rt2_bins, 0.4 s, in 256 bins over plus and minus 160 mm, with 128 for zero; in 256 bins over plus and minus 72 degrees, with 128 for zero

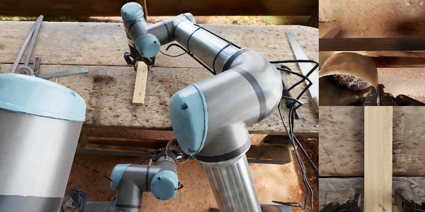R 644 127 26, -1 0 -100, -1 -100 0, 61. L 275 -6 -64, 54 0 -84, 0 100 0, 6. Camera 76 -10 763, 44 5 -89, 5 -100 -3

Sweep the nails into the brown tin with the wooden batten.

0 127 90 126 128 128 127 73 147 128 128 128 128 128 254
